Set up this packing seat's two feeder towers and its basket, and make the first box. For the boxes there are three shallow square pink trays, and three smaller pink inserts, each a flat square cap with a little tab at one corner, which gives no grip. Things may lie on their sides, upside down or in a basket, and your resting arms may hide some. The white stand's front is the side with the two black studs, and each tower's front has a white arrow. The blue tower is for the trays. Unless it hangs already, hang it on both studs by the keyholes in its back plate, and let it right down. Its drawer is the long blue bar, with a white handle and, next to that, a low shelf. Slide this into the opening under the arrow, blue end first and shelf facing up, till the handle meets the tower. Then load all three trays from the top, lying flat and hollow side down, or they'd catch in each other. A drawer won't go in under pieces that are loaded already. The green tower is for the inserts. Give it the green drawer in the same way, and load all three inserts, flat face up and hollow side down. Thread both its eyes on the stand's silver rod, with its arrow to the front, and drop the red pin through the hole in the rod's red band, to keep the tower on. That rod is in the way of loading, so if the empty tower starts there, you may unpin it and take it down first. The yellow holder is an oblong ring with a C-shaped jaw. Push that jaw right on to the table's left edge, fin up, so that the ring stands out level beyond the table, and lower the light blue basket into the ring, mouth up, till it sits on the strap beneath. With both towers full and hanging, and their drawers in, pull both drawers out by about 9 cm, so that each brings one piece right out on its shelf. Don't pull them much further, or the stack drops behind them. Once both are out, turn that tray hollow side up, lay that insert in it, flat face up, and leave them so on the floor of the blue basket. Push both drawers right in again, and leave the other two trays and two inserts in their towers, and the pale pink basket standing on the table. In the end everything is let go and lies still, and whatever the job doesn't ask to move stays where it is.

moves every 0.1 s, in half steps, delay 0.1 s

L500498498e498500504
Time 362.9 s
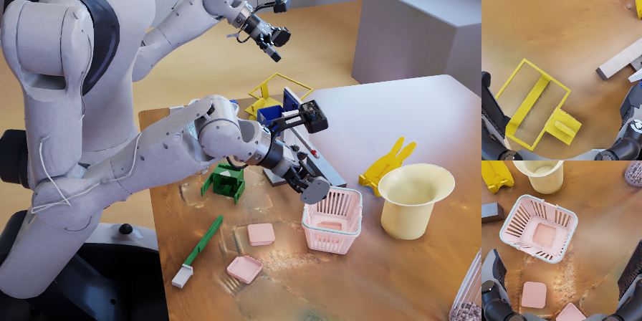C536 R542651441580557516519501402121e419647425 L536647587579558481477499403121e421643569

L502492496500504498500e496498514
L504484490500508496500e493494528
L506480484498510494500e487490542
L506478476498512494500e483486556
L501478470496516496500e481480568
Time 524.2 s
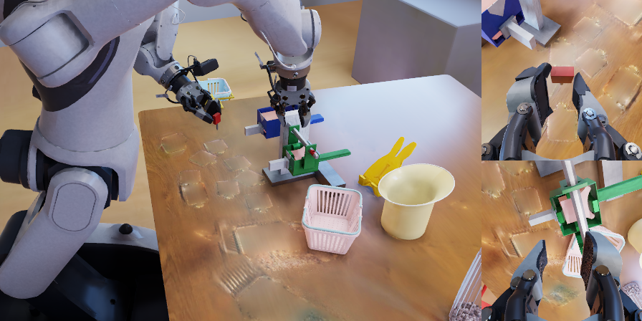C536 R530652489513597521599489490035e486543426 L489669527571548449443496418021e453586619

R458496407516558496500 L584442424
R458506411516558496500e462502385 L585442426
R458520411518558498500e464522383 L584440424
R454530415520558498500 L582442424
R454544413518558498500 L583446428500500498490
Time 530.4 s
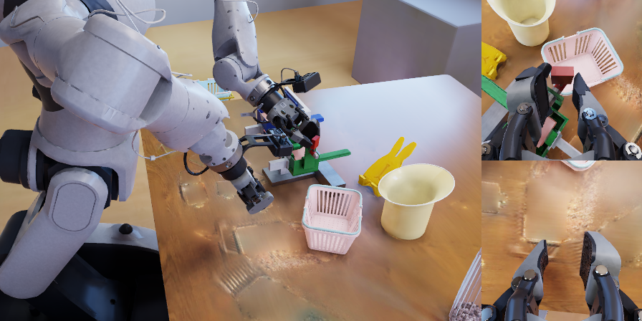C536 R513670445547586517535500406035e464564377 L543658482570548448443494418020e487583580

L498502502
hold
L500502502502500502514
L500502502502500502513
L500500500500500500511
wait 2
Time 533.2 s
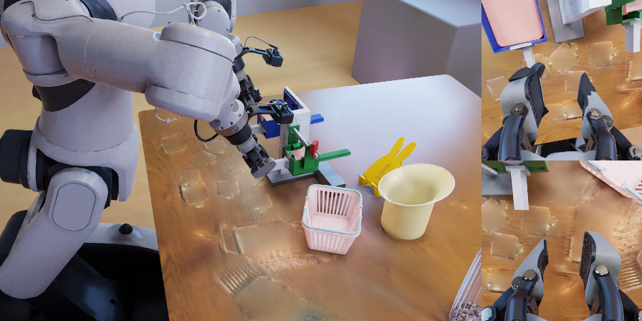C536 R516669479547587516534499406035e486572399 L507663524536593500523491403032e480566595

R506498578e538490583 L469554545512474522500
R507498542 L484528522506486510500e510490480
R506496518 L494510508e508484484
R504498502
hold
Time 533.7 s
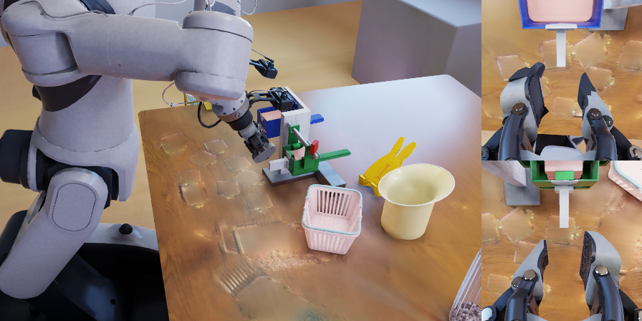C536 R516670489547587517535500406035e492573411 L504669530527596509535499406032e483566591

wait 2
R514516506 L504522500
R522532508500500498500 L510538502502500502500
R516532506 L508538506e515492468
R510528504498500500495e511488536 L508530504e515480464
R512524506498500500495e511478542 L512524508
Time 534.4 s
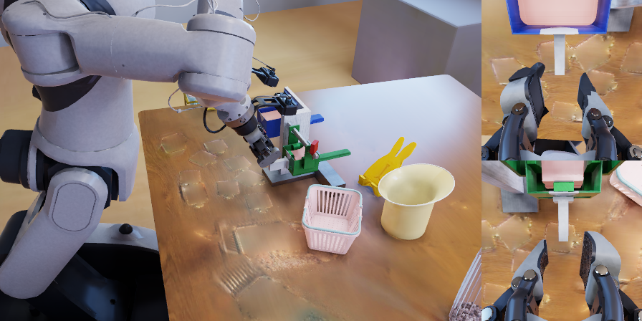C536 R519675490547586518534501406033e493574414 L504676530526596509535499406032e485566587

R516518504 L512522508
R512514504 L506520504e509484472
R508514502 L504518502e511476466
R506514502e505482530 L508512506
R506514502e505476536 L508512506
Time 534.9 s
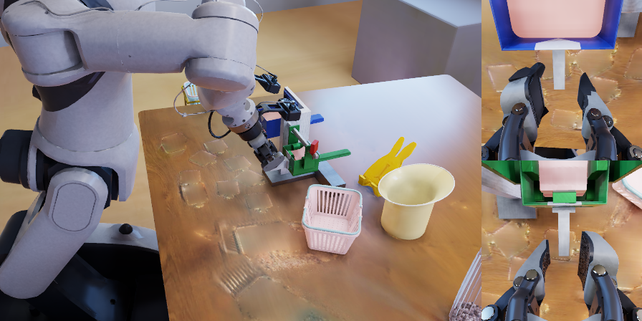C536 R522679491547587517534500406030e494572420 L506680531526596509535500406032e487563581

R510508502 L506512504
R508510502 L504514504e506490476
R504506502 L502508502e506486478
Re500492512 L504500504
R500502500500500500470e500490510 L504500502500500498468
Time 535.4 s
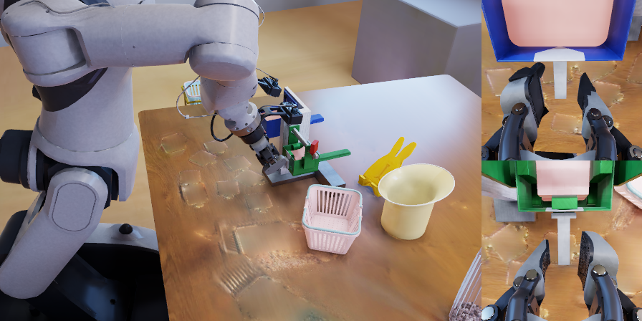C536 R523681491547586517534499406030e495570424 L506683531526596509535499406032e488562578

R502500500500498498470 L504500502500500500468
R502500500500500498482 L502500502500500500479
R500500500500500500489 L502500502500500500489
R500500500500500500489 L502500502500500500489
R500500500500500500489 L502500502500500500489
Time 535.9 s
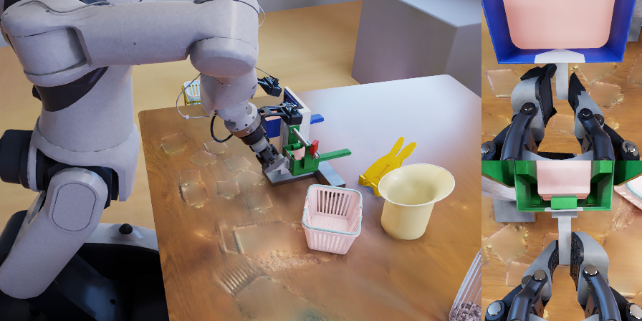C536 R523681491548586517535499406011e495570425 L507683531526596509534499406012e488562578

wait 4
R490500496 L492500496
R480500494 L482500494
R482500494 L486500492
R484500496e500482512 L484502490e504494482
R486500494e500478518 L484500490e506492480
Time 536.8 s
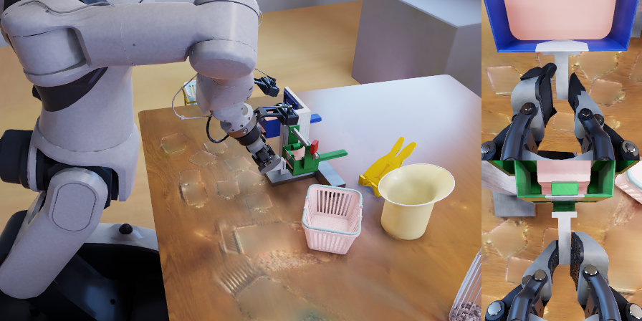C536 R521681490548586517534499406011e495569425 L505683530527596509535499406012e488562578

R484500494 L482500494
R490500496 L488500496
R490500496 L490500496
R488500494e500486514 L486500494
R484500494e500482516 L484500492
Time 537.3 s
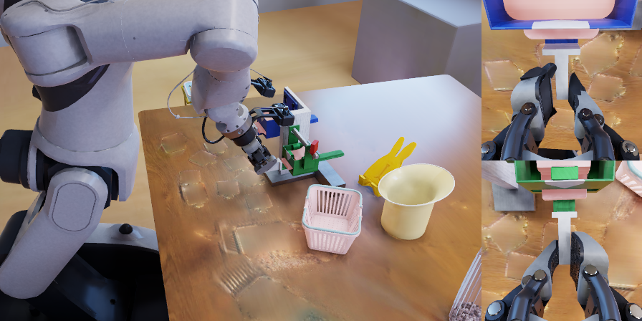C536 R518681489548586517534499406011e495567426 L502683530527596509535499406012e489561576

R488500496 L484502492
R492500498 L484502492
L488502492
L494500496
L494500496
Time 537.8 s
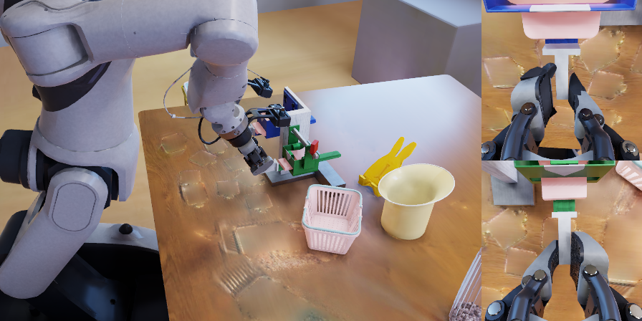C536 R516681488548586517535499406011e495565427 L500683529527596509535499406012e489562574

L494502496
L496502496
L496500496
L494500496
L494500496
L496500496
L496500496
L496500496
L496500496
R488500496 L482502492
R474500491 L468502489
R466502487 L462502485
R464504487 L462502485
R466504487e500492508 L464502487
R470504489e500488514 L466502489
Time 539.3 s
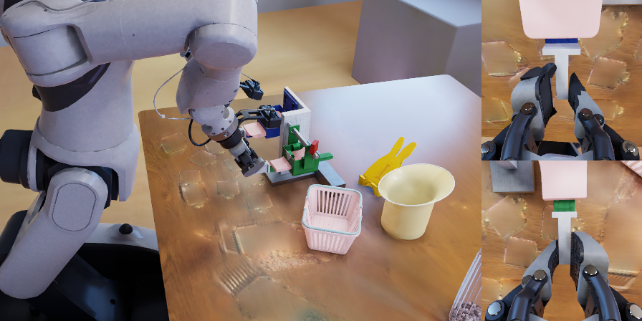C536 R510681486549586517534499406011e495566427 L493683526527596509535499406012e490564573

R478502490 L476500490
R480502492 L480500492
R482502494 L484500492
R484502494e500492512 L484502492
R488502494e500488516 L488500494
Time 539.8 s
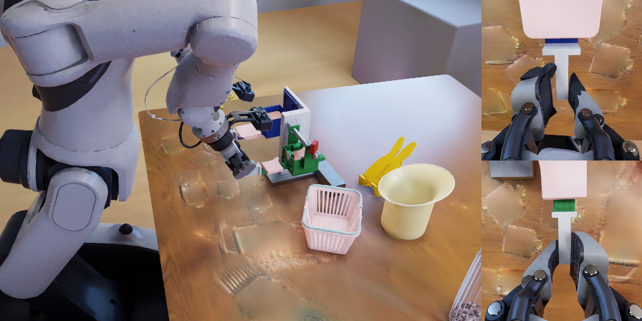C536 R505681485549586517534499406011e495565428 L488683524527596509535499406012e490565571

R488502494 L486500496
R486502494 L486500494
R486502494 L486500494
R490502496 L492500496
R496502498e500496506 L496500498
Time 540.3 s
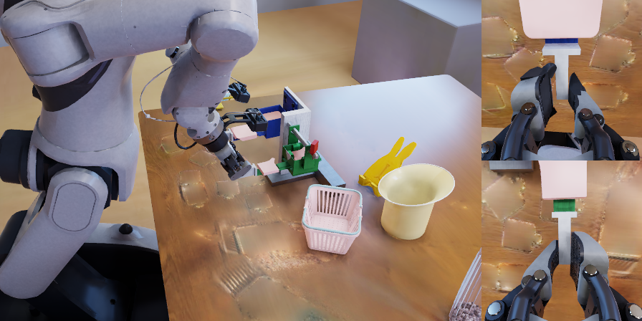C536 R503681484549586517535499406011e495564430 L485683523526596509535500406012e491566570

Re500494506
hold
hold
hold
R498500500500500500519 L500500500500500500519
R498500500500500500519 L500500500500500500519
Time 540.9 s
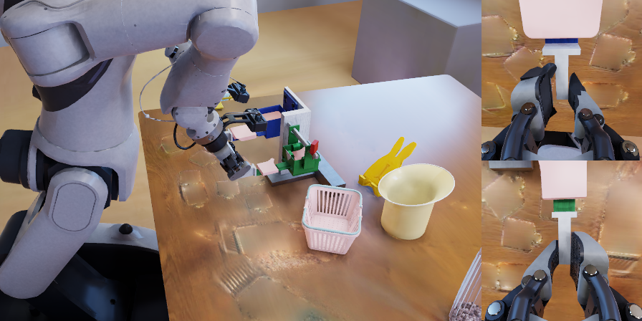C536 R503681483548586517535499406013e495563430 L485683523526596509535499406013e491566569

R500500500500500500516 L500500500500500500516
hold
hold
hold
hold
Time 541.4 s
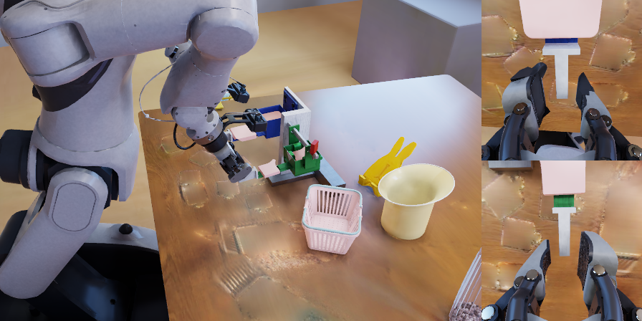C536 R503681483549586517535499406029e495563430 L485683523526596509535499406029e489564572

L492470498
L484438494
L488418518486490506524
L495414546470478513524
L505420572462468517540
Re498490512 L508426582458464521534
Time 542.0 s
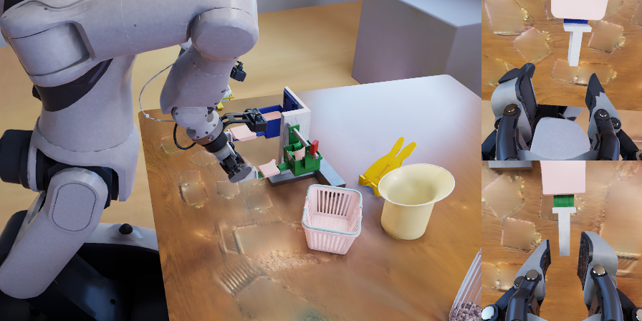C536 R503681483548586517535499406029e494562430 L481666530516599495546488412060e475556592

R486474494e494472500 L510430588456462523525
R474448491 L512428586456462521509
R477444528496498510540 L512428584456460521500
R487454566494500520540 L516428582454458521500
R510468604494500522540 L520428578452458519500
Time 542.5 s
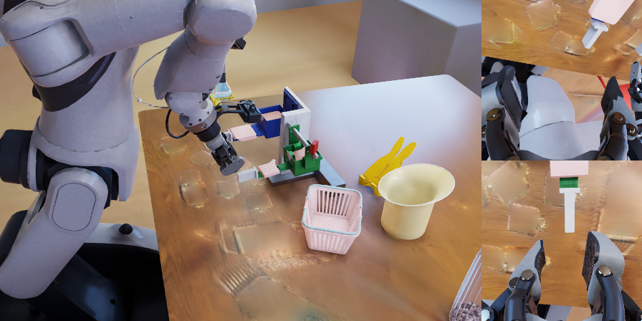C536 R497673487540590514534499406060e493556434 L481650551502593464573474437084e434556625

R518482614492498524524e490476586 L514418586446460523500e437358465
R522488620492498524513e486484598 L516408606444450523500e455320451
R524488620490500524500 L507398638447444527500e453332447
R522490618490500524500 L517396658449440527500e455388457
R520492620492500524500 L517410644454446525500e475446474
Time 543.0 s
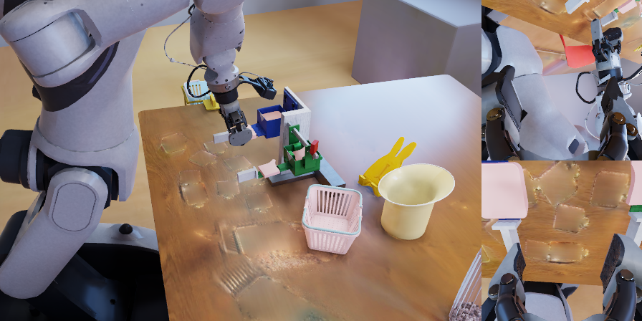C536 R500670514516599505535499406084e489553453 L483631569500568427593473475084e422543622

R516496600494500520500 L510440598466462521500
R514498582494500516500 L505456568472474519500
R507500544496500508500 L503478538484486510500
R506500518e500516508 L502498516496494502500
Re506510494
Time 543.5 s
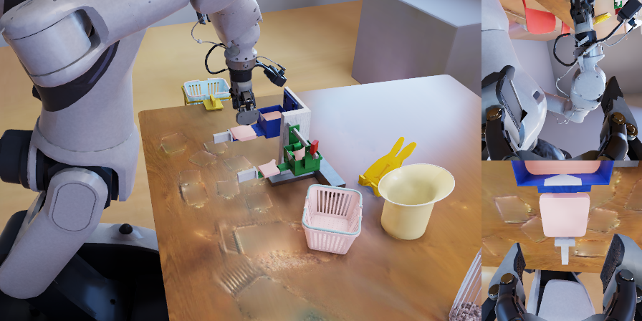C536 R502670530504600501535499406084e486559467 L484621583508553416598482499084e420538620

hold
hold
hold
R502522500
R502542500
R498540500
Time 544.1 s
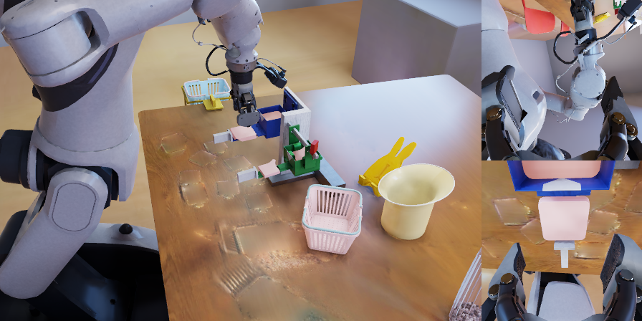C536 R503674530504600501534500406084e487563467 L484621584509553416598482499084e420538620

R498534502502498500495e510536496
R500530504502498498495e510536492
R498528500
R498522502
R502518500
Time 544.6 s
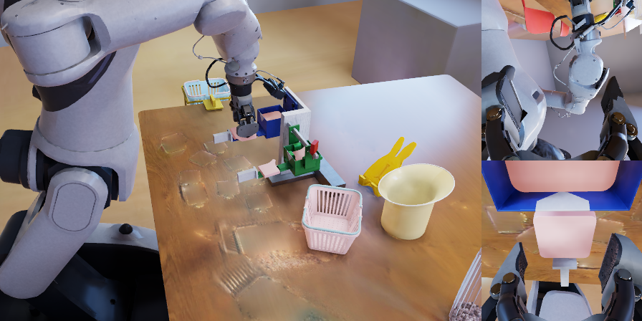C536 R503680530504600502535500406080e488569467 L484621584509553416598482499084e420538620

R500510502
R500510502
R500512502
R500514500e504522496
R500514502e504524494
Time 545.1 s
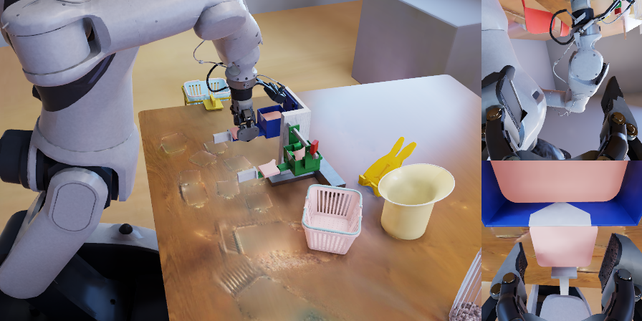C536 R503683530505600501536499407080e488571467 L484621584509553416598482499084e420538620

R498510502
R498504500
R500500500500502500465
R500500500500500500465
R500500500500500500476
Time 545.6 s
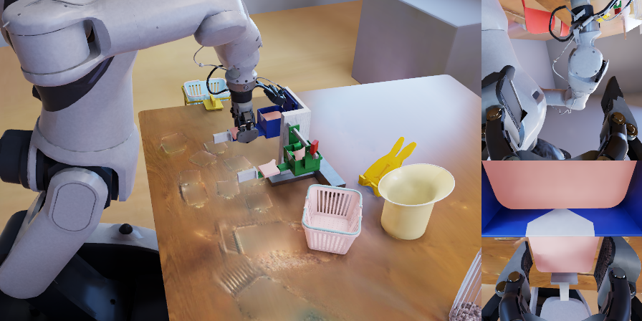C536 R503684530504600502535500406065e489573466 L484621584509553416598482499084e420538620

R500500500500500500480
R500500500500500500480
R500500500500500500480
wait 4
R500472500
R500444500
R504418504518500502490
R504408506534500503490
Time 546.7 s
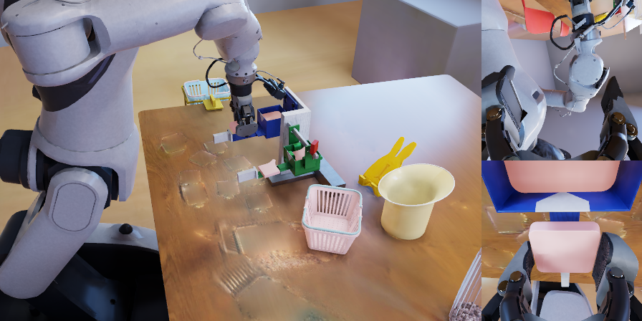C536 R502675531503600506535504407065e490569460 L484621584509553416598482499084e420538620

R506414502548504505490
R504426504558504507490
R502434498562504509490
R504434498562504509490e505538354
R502436498560504509490e495554366
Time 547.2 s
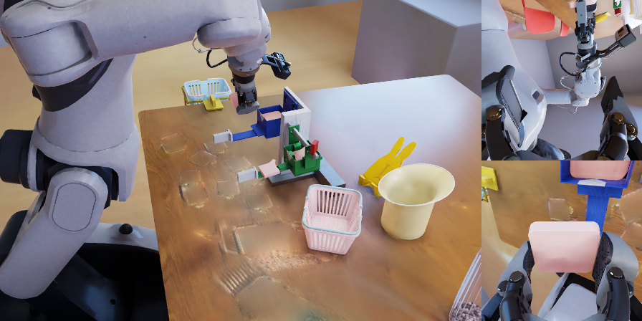C536 R503656533499585553533550420065e494566432 L484621584509553416598482499084e420538620

R500438500562506511490
R500440498562506511490 L512494476
R502440496562504511490 L523490450
R502440498560504509490 L532482423
R504442498560504509490 L538480413e528486491
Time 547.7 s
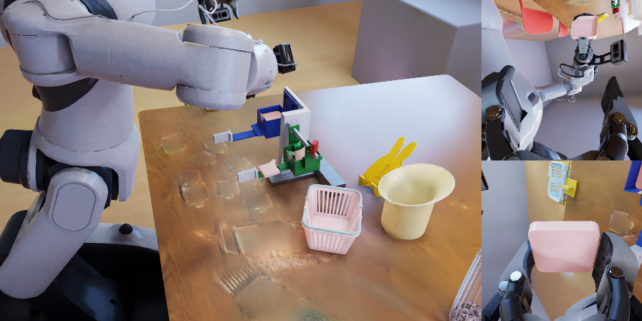C536 R503639535495543590527588460065e490580409 L489620576509554416598483500084e421538620

R500442500560504511490e471584461 L540478407e540480487
R504446498560504511490e471590475 L534484409
R504444500562504511490 L534484407
R504446500560504511490 L536482407e552484483
R502456502550504509490 L528486421e554474475
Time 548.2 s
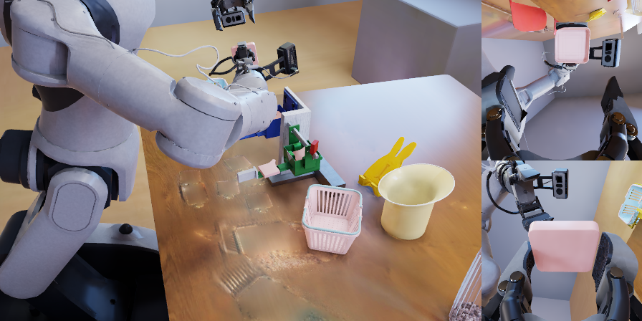C536 R504622535496487599519597513065e485597403 L500614553510552415598481501084e428536618

R500464506542502507490 L519494438
R500480506522502504490e486544514 L507498466
R498496504506500502490e488526502 L500500488
hold
hold
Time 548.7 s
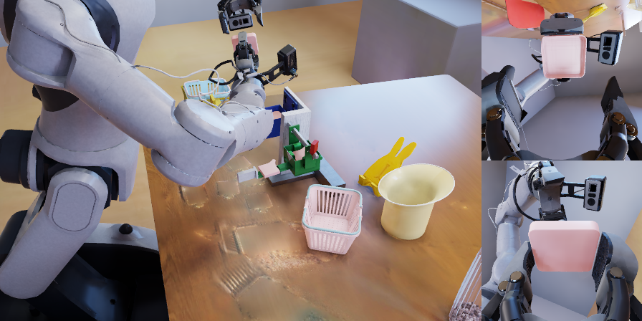C536 R503617536498470595517594530065e482606406 L502613545509553416598482499084e435533615

hold
hold
L502512480
L505522464500500502500
L499520464
L497516472500502502494
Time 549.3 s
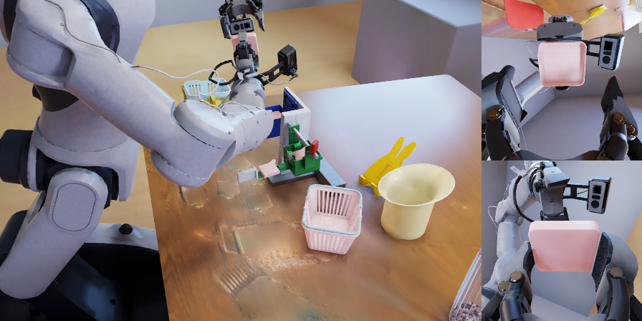C536 R503617535498469595517594531065e482607406 L503616540509553416598483499084e439534614

L499516474500502502494
L500514476
L498512480
L498510484
L498506492
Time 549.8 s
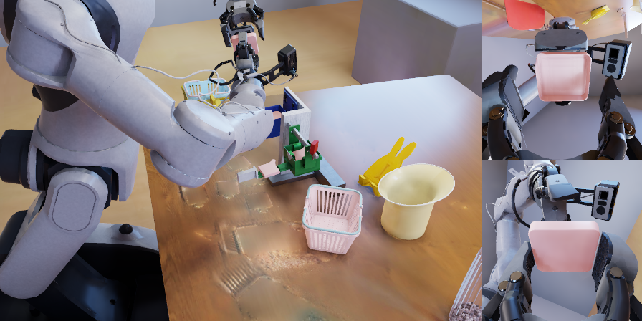C536 R503617535498469595517594531065e482607406 L504619535508553416599483499079e443534613

L500506492
L500506490
L500508488
L500508486
L498504490
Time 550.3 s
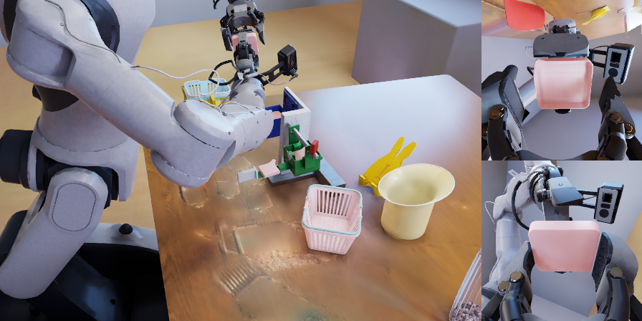C536 R503617535498469595517594531065e482607406 L504620533508553416599483499079e445534612

L498502496
L498500498500500500466
L498500500500500500466
L500500500500500500477
L498500500500500500485
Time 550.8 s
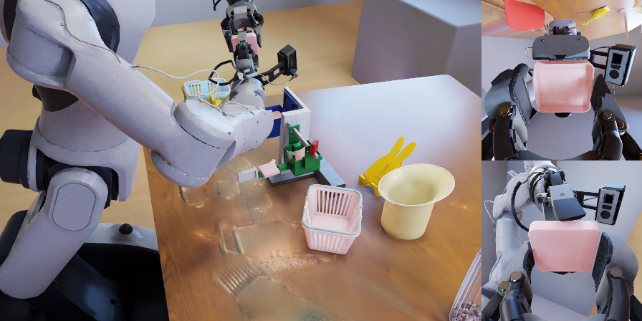C536 R503617535498469595517594531065e482607406 L504621533508553416599483499061e446534612

L498500500500500500485
L498500500500500500485
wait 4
R500500500500500500518
R500500500500500500518
R500502500500500500515
hold
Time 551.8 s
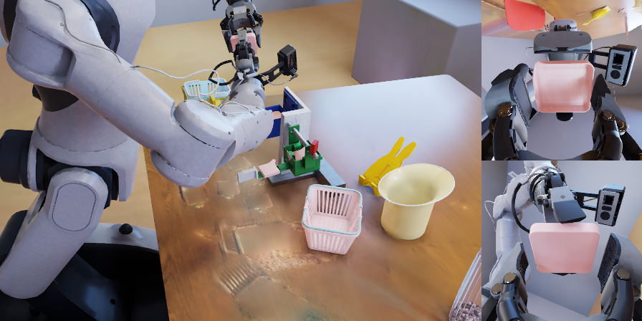C536 R503617535498469595517594531081e482607405 L504621533508553416599483499061e446534612

hold
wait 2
R499510470
R501520438
R504534410488496486490
R506538402477490472490e461480429
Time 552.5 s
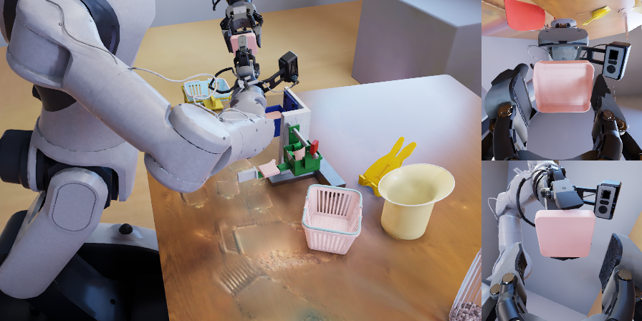C536 R503621526495472596519594529079e479605400 L504621533508553416599483499061e445534612

R514530404469486461460e465472435 L493520528508498502490
R518528410465486457465 L483540556518494504490
R518526412463484453460 L476558581526492507490
R518526414463484451469 L470562591528492507490
R516528414463484451466 L470566597530492507490
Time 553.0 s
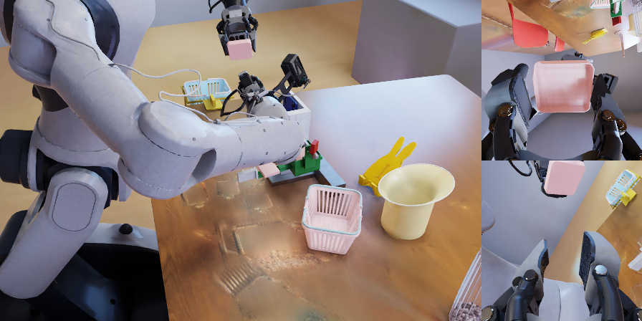C536 R505631501474512596556583505014e473595386 L499633550509568428599488501061e441533613

R514526416463484453479e475470466 L470568597530490507490
R512524416463482453493e473478469 L470568597532490507490e488496500
R512522418465482455500 L468568599532492509490
R512522416465482453500 L468564595530492509490
R510522416465482453500 L470566599532490507490
